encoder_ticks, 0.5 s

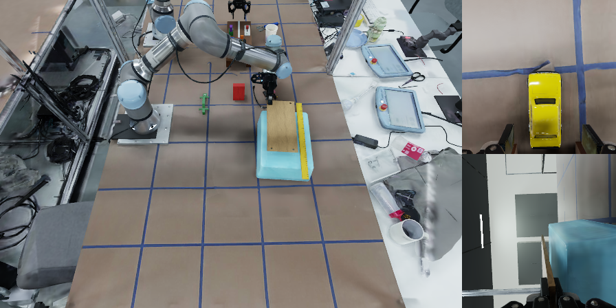R joints 104 -35 63 -28 -162 -88, 619 -347 124, -8 -100 0, 0 0 -100, 7. L joints -69 -100 -119 -49 90 -64, 493 426 80, 0 0 -100, 100 -7 0, 70. Camera 434 -1117 997, 0 49 -87, 100 -1 -1
3226,1655,2768,1732,207,1047,7,1268,905,693,1485,3073,1317,70

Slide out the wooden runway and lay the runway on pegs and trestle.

3227,1645,2764,1743,208,1046,0,1268,905,693,1485,3073,1317,70
